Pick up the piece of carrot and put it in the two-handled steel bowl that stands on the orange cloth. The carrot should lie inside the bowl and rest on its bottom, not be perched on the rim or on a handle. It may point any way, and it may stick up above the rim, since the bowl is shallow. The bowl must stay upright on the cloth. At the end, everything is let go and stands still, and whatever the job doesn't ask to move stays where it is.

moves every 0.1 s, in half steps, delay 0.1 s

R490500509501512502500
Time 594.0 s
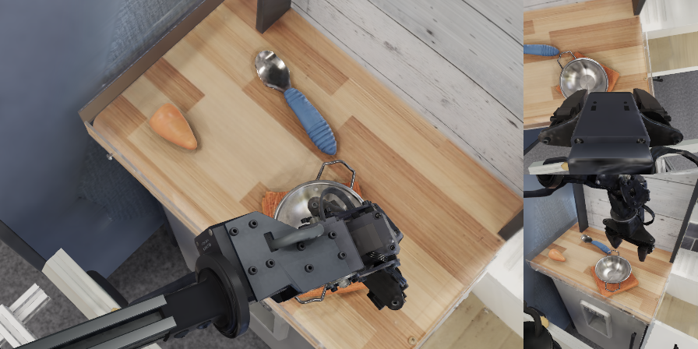C571 R515663286523595520439498579051

R474504518498522509500
R460506534496526509500
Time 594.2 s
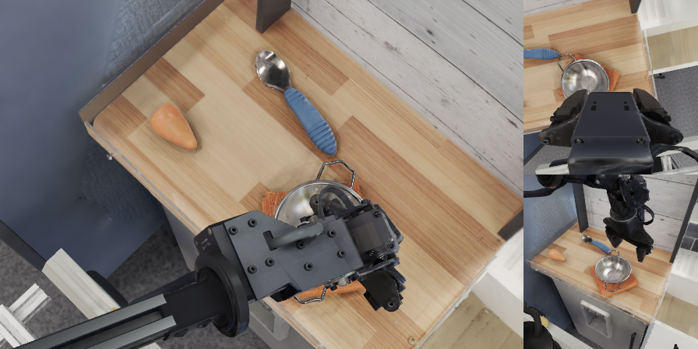C571 R514663288523596519449496586051

R449508546496528509500
R442510552496526509500
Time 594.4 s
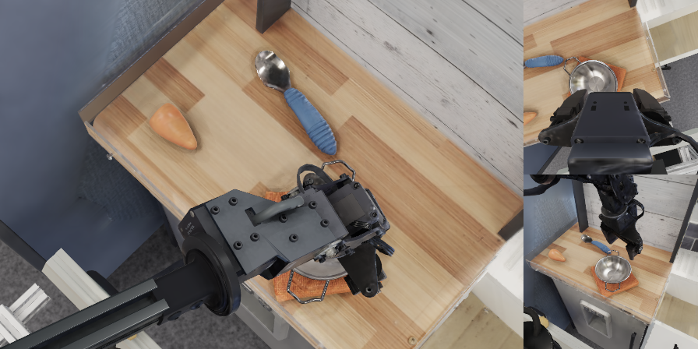C571 R510663292523596516461494592051

R442512550496526509500
R441516548495528512500
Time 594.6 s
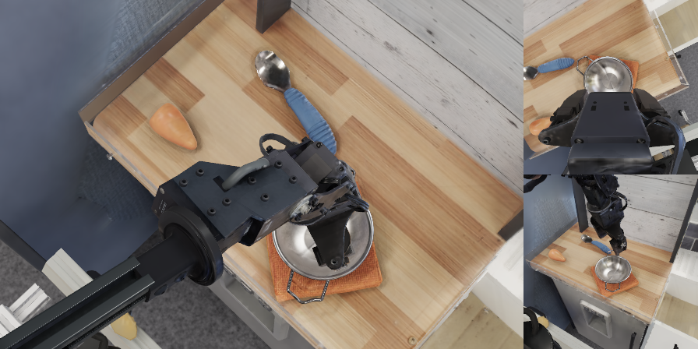C571 R505664298523596516473491596051

R442516546495528512500
R445518547495526510500
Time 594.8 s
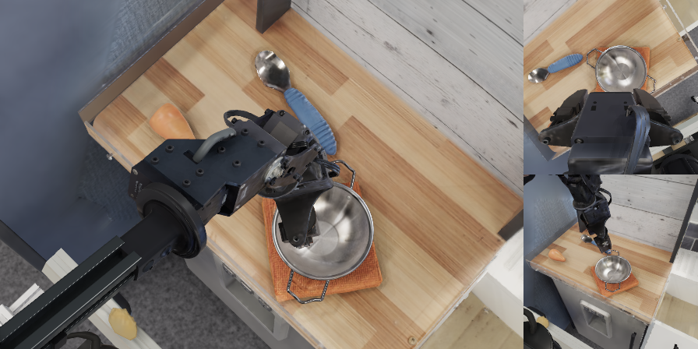C571 R499665302520597514487489599051

R447520547495526510500
R446522545493528510500
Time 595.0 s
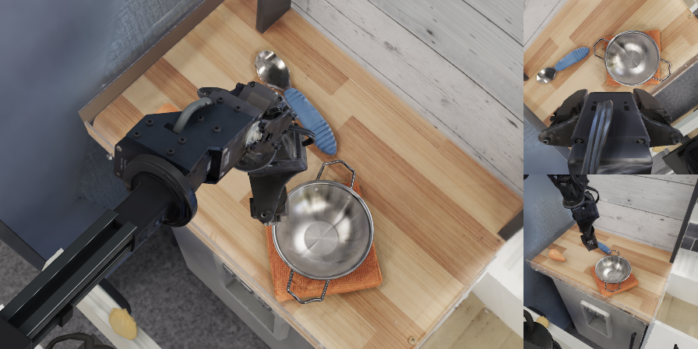C571 R495667307517598512500488599051

R446524543492528509500
R448528542492530509500
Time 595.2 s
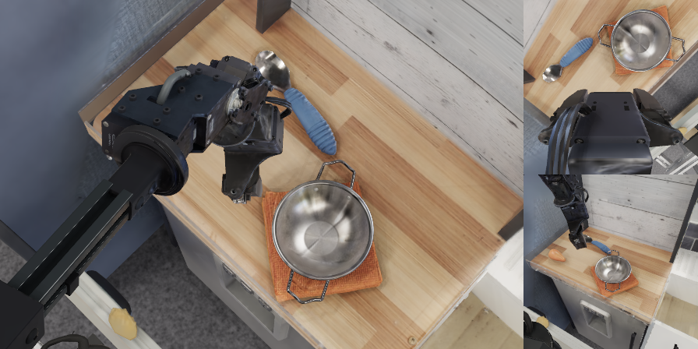C571 R490669312515598510513488598051

R447530540493530510500
R449530540493530510500
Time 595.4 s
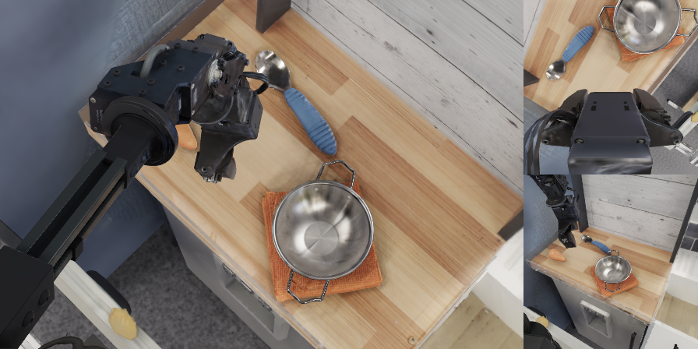C571 R485671317512599508526489596051

R449532540495530510500
R450534535495528510500
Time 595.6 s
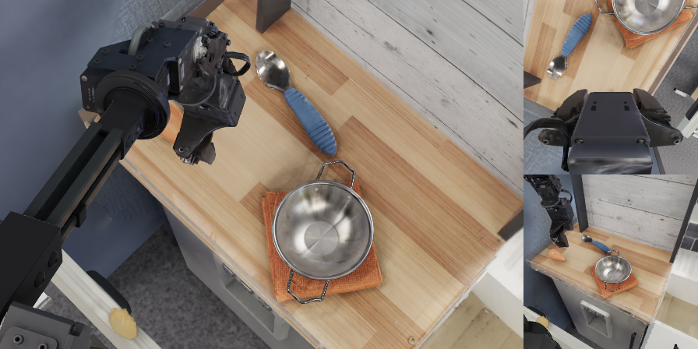C571 R481674321510599506538490592051

R456532529494522508500
R465526523493518506500
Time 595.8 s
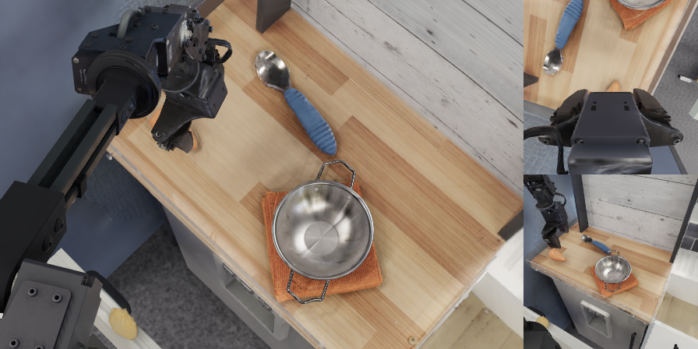C571 R477677324507600504547493588051

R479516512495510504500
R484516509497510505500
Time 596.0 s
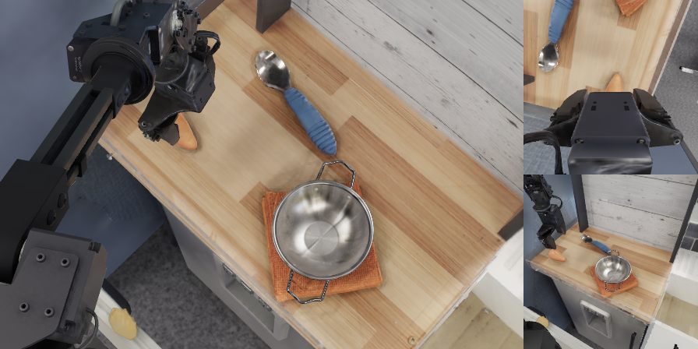C571 R475679326506600503551494586051

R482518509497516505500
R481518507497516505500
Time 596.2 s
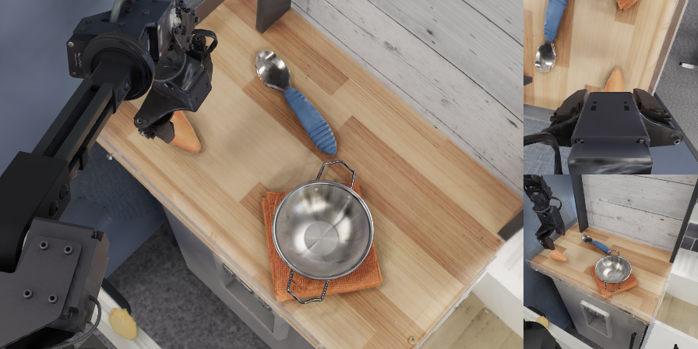C571 R475680326505600502556496583051

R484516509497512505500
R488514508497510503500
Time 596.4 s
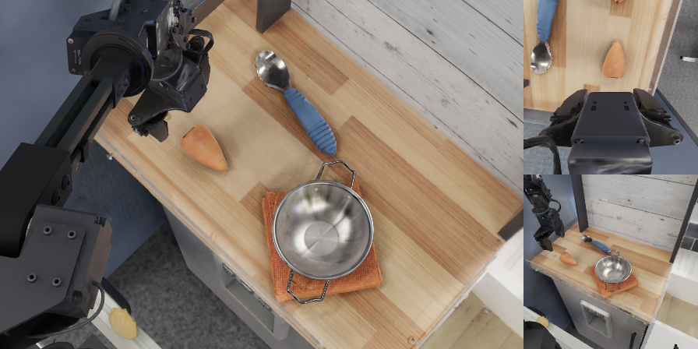C571 R473681327503600502560497580051

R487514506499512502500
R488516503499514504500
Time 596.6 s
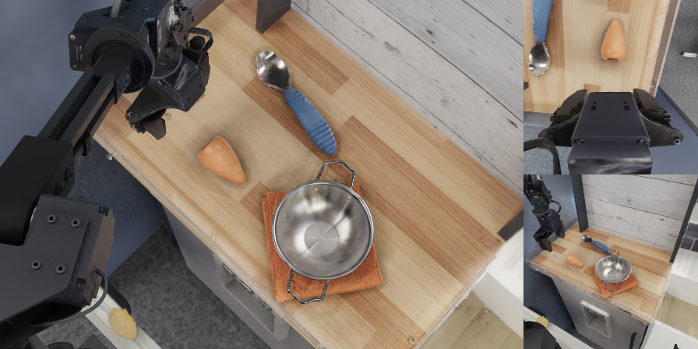C571 R473682328503600502564497577051

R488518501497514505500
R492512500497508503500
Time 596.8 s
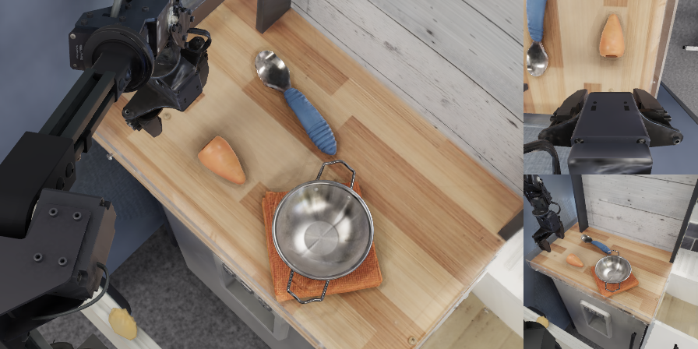C571 R472683329502600502568497573051

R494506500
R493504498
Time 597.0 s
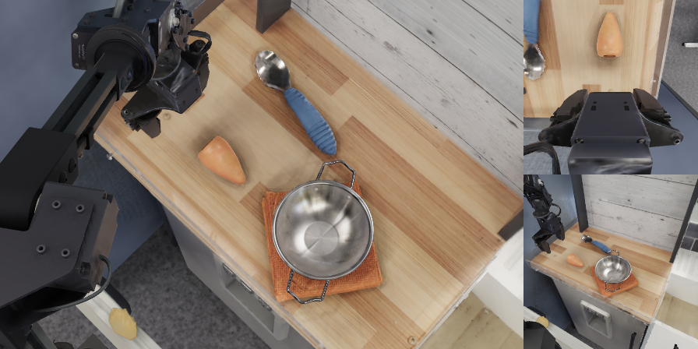C571 R472684329501600502568498573051

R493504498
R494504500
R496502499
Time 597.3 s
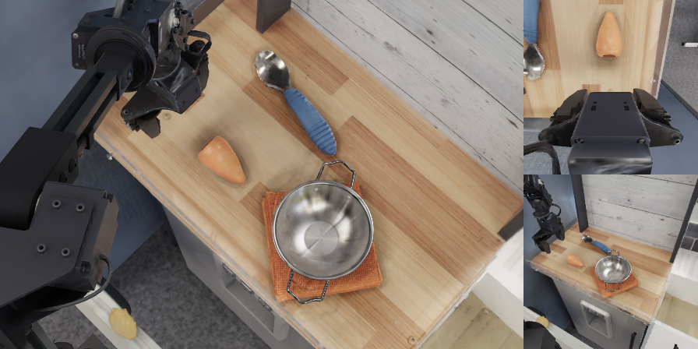C571 R472684329501600501569498573051

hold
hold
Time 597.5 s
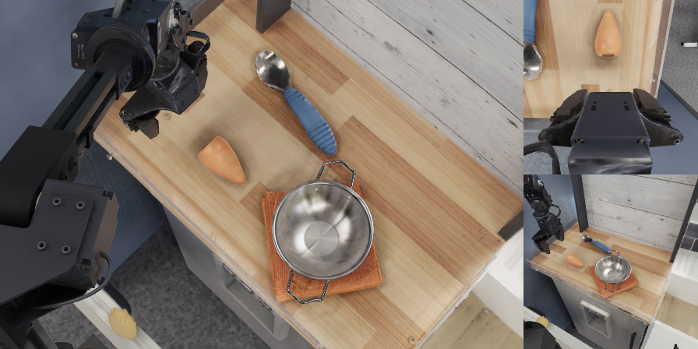C571 R472684329501600501568499573051

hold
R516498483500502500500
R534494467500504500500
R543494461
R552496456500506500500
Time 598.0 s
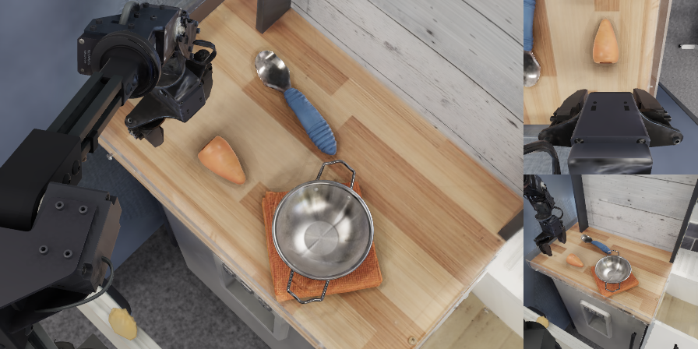C571 R475685325500600499569500572051

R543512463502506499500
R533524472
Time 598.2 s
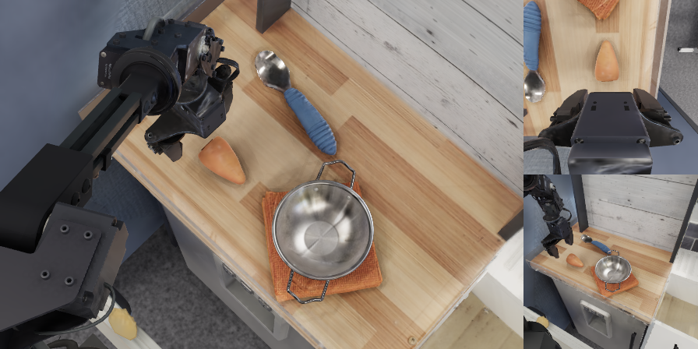C571 R480686322501600501571499571051

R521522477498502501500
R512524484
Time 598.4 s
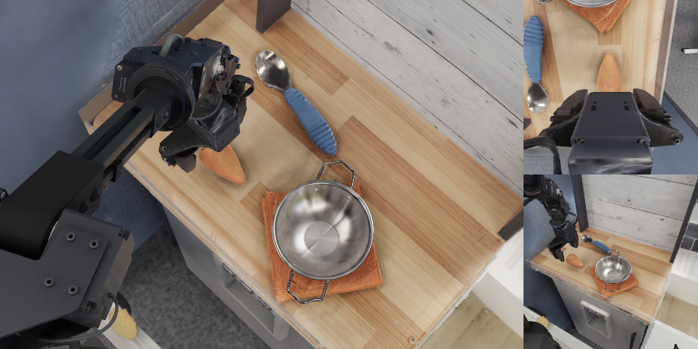C571 R482687320501600501571498570051

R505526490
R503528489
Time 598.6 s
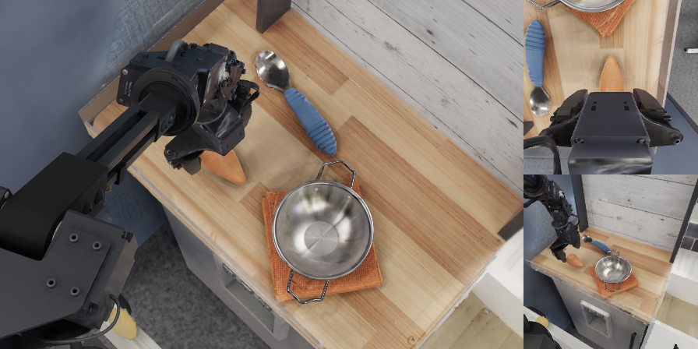C571 R482689320501600503572497570051

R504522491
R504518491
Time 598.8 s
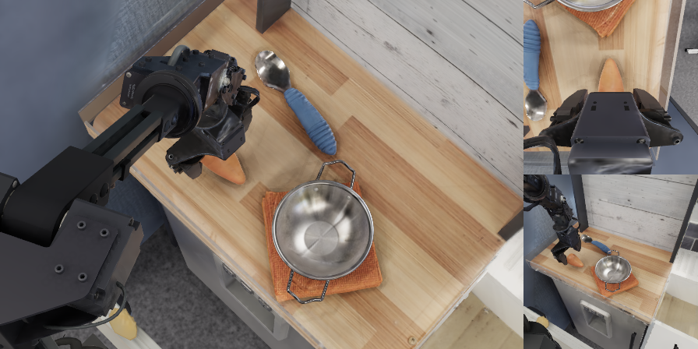C571 R482691320501600502572497570051

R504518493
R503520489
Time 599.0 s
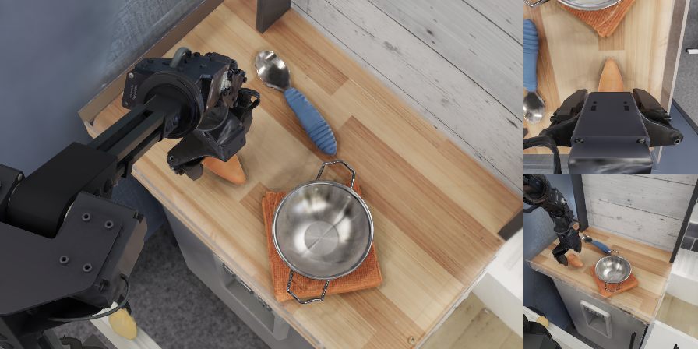C571 R482692320501600503572497570051

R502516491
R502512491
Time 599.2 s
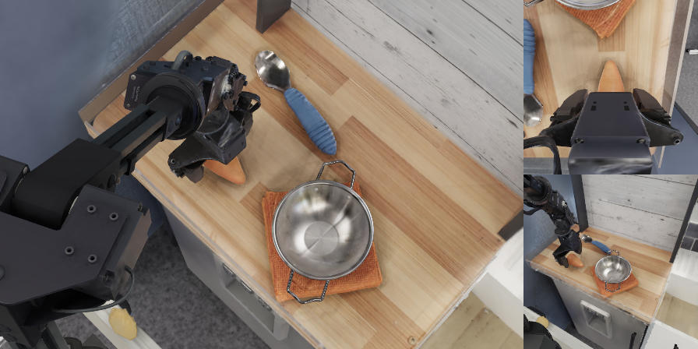C571 R482694320501600502572498570051

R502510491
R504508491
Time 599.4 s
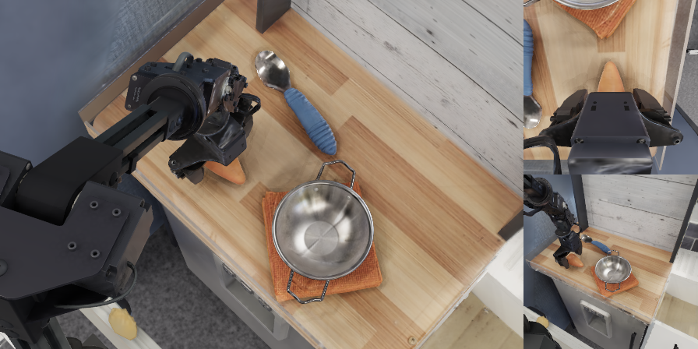C571 R482694320501600502572498570051

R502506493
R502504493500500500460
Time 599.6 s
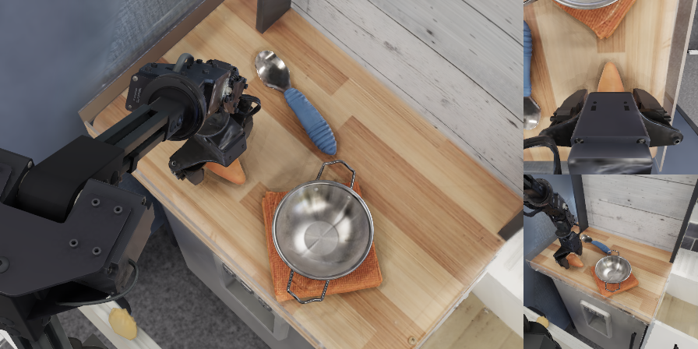C571 R482695320501600502572498570051

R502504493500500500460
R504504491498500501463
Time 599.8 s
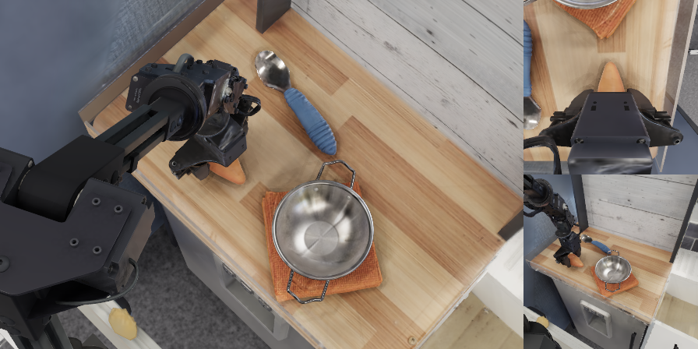C571 R482695320501600503572497570030

R502502493498500501470
R501502496500500500471
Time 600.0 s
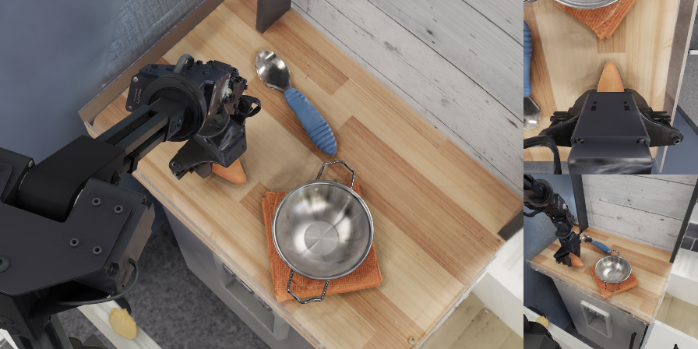C571 R482695320501600503571497570029

R501502496500500500471
R501502496
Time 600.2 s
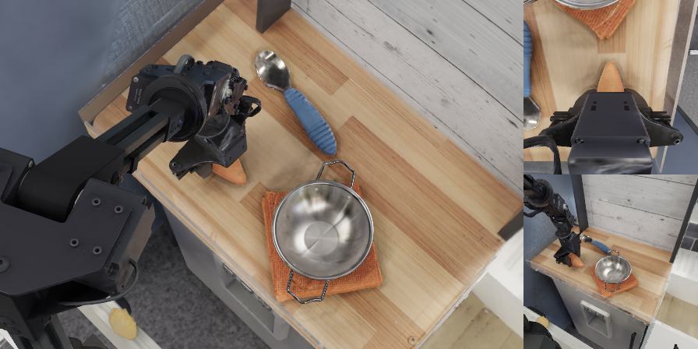C571 R482695320501600503571497570029

R501502496
R501502496
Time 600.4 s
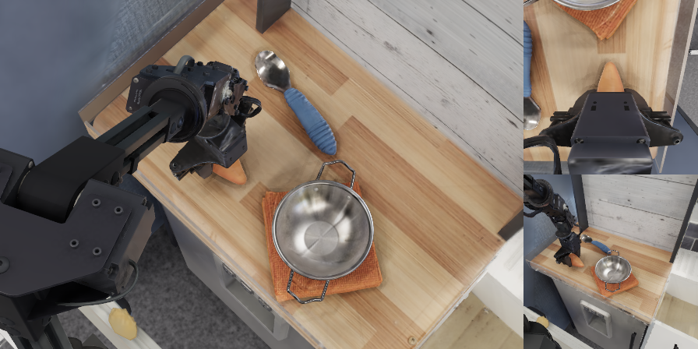C571 R483695320501600503571497570029

hold
hold
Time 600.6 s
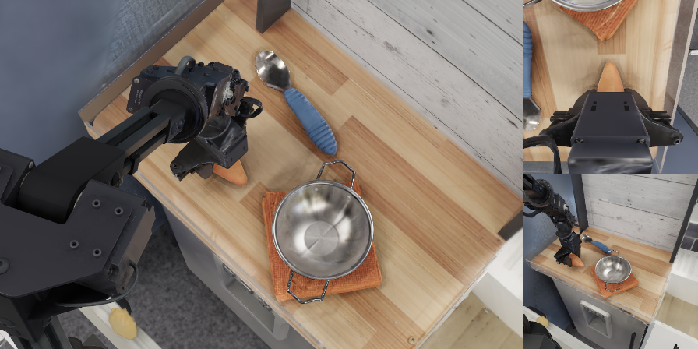C571 R483695320501600503571497570029

hold
R499480498
R501460498
R508426498
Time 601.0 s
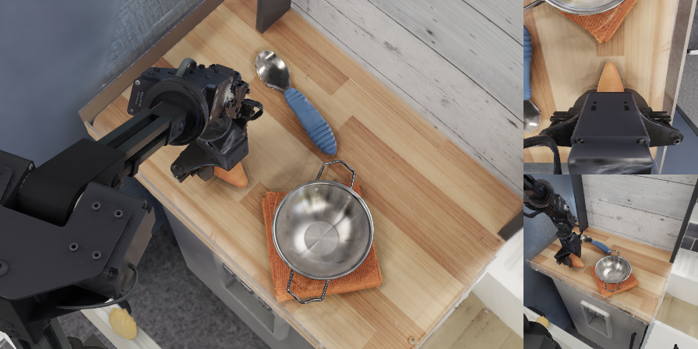C571 R483694318500600500572500569029

R513398502
R527390501508498498490
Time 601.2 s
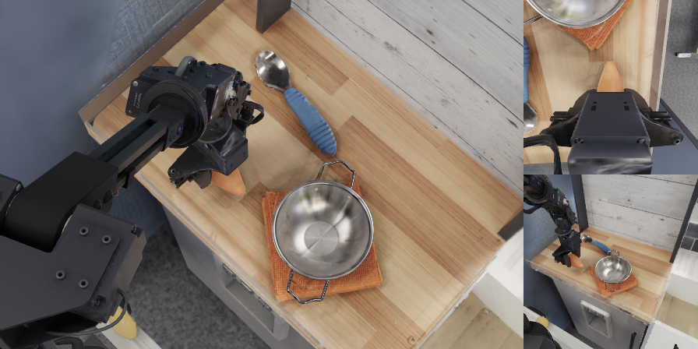C571 R483686315499600497572503569029

R538390495509498495490
R549416484509502495490
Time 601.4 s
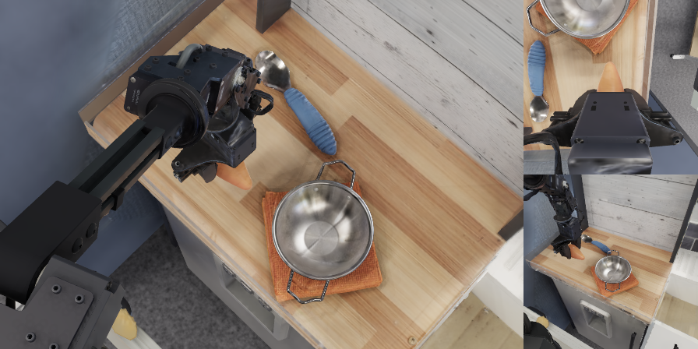C571 R486677313498600497571503570029

R555438476509502495490
R552454477505502496490
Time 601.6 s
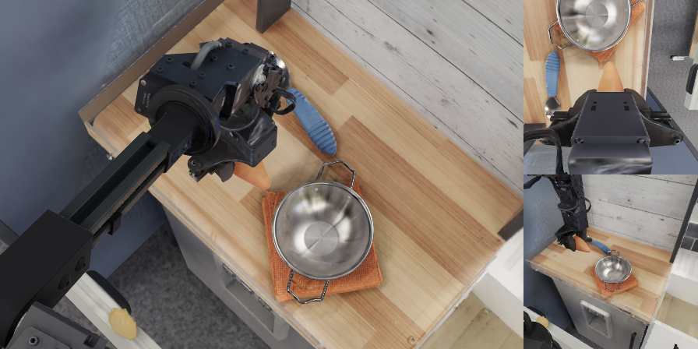C571 R491672310499600498571502570029

R552482477505502496490
R554506472505500496490
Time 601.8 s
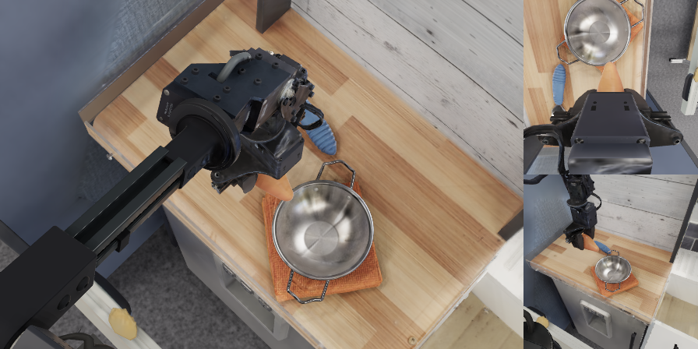C571 R496671307498600499571502570029

R548514472
R538534481
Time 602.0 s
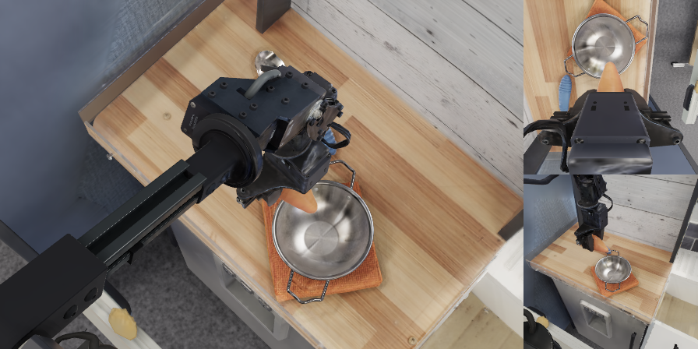C571 R501671304500600500571500570029

R530550487
R523552487
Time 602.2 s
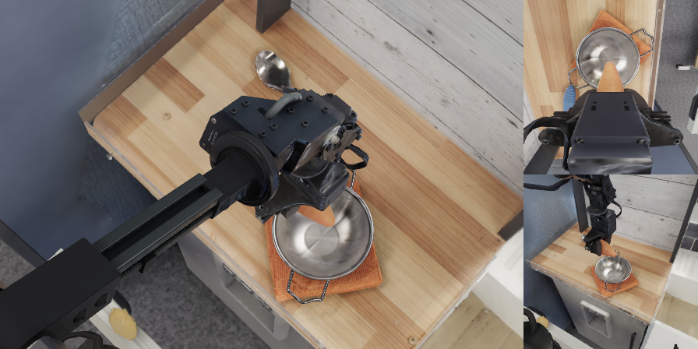C571 R504677302501600501572499570029

R515528496
R510522499
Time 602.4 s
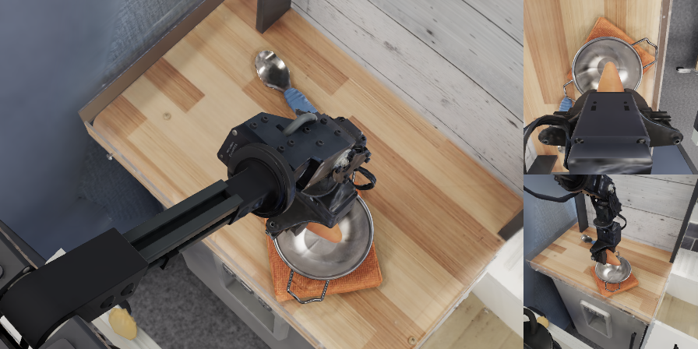C571 R505681301500600500572500569029

R509526504
R507528502
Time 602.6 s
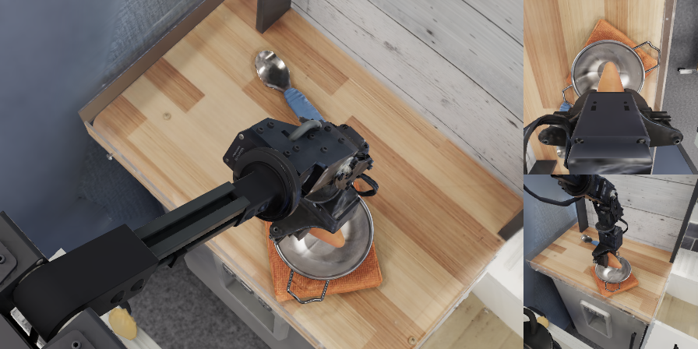C571 R506684300500600501572499569029

R506522505
R508516506
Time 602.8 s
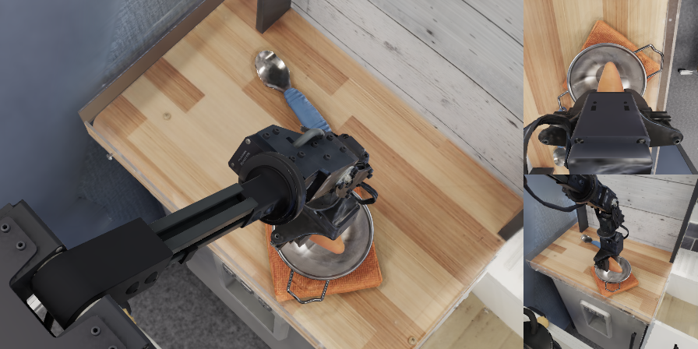C571 R506687300500600501572499569029

R506506507
R506504507
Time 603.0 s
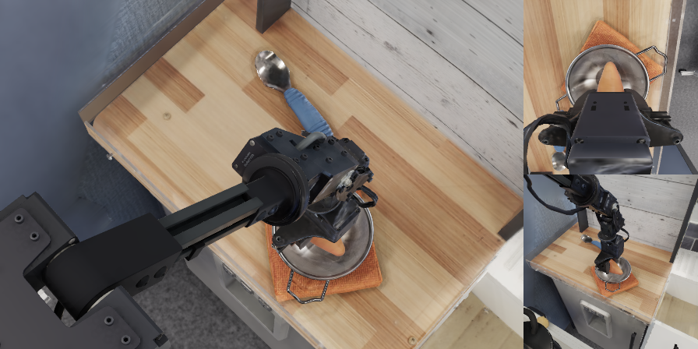C571 R506688300500600500572500569029

R506508507
R506510507
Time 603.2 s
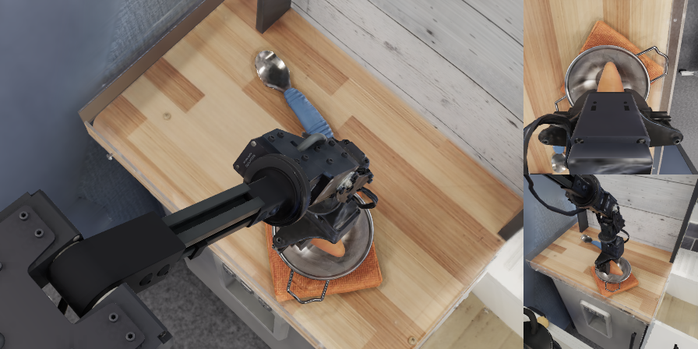C571 R506689300500600501572499569029

R506510507
R506508507
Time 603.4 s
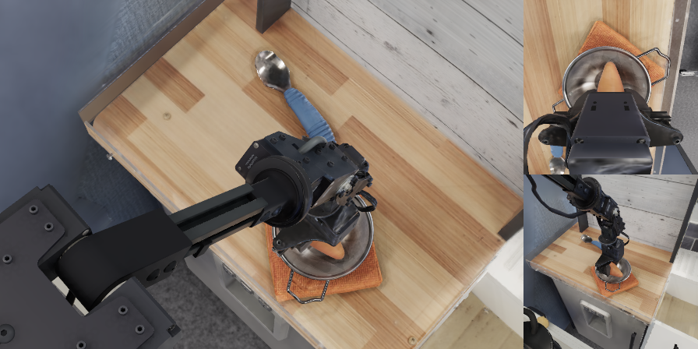C571 R506691300500600501572499569029

R504504507
R505498509
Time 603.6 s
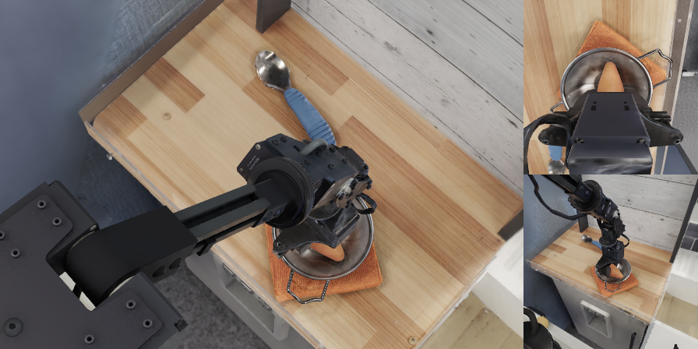C571 R506692300500600500572500569029

R505496509
R505494509
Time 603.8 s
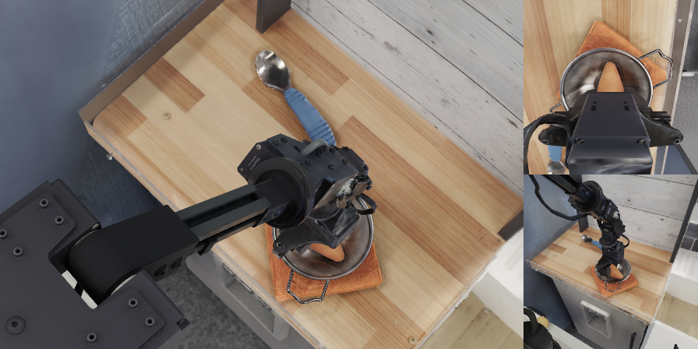C571 R506692300500600501572500569029

R507494509
R505496509
R504496507
R504496505
R502498506
R503498503
hold
R501498502501500498514
R500500500500500500511
R499500498500502500509
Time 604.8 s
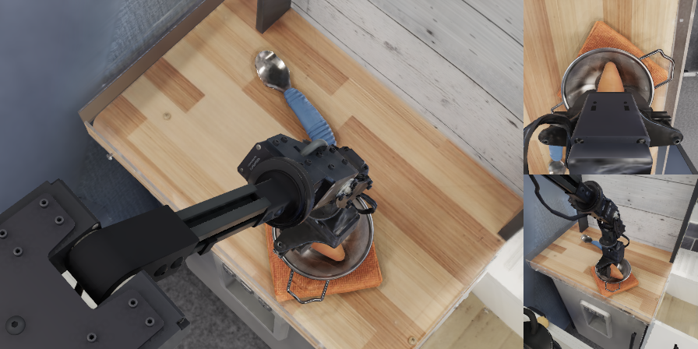C571 R507692300501600501572499569039

hold
hold
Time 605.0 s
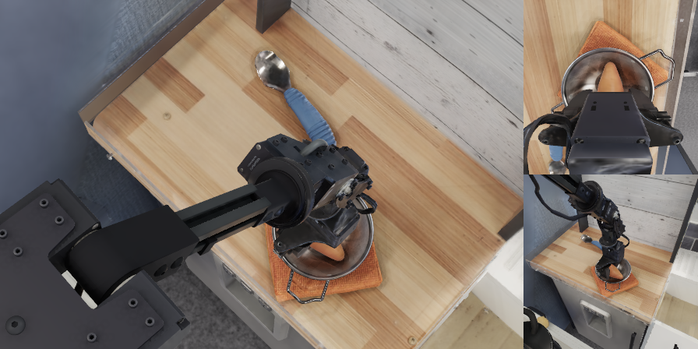C571 R507692300501600501572499569039

hold
R503482503
R503464503
R504436505500500500511
